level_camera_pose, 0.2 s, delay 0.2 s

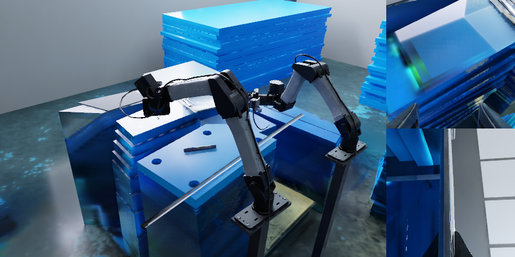R 245 698 1532, -98 4 18, -3 -100 6, 9. L -150 584 1180, -12 57 81, 99 -1 15, 49. Camera 1401, 0 49 87, 100 0 0
R561674633402504518497400506009 L463646545488557581599499515049

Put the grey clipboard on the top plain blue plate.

R578672641402504519496400503000
